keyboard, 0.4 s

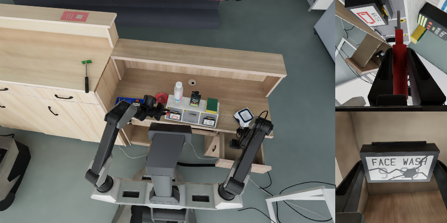R 452 1138 419, 8 95 31, 97 0 -23, 76. L -4 975 584, 76 56 33, 32 -76 56, 16. Camera 1104, -1 86 51, 100 1 0

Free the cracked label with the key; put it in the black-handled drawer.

R> d27 f28 s17 k4 j2 x41 L> a13 f7 w10 l1 x16
